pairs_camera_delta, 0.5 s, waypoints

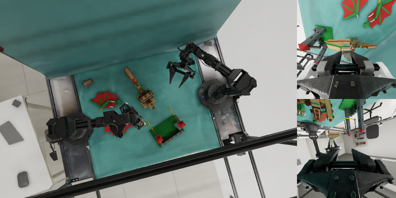R 144 -81 1176, -34 90 27, 90 40 -19, 46. L -70 87 1207, 14 -1 99, -67 -73 9, 30. Camera 1495, 1 -12 -99

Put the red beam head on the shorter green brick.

R: position x=+16 y=-10 z=-26 rotation rx=-7.1 ry=-15.2 rz=+10.8 grip=+1 | L: position x=+89 y=-62 z=+36 rotation rx=+2.8 ry=+3.4 rz=+6.7 grip=-30
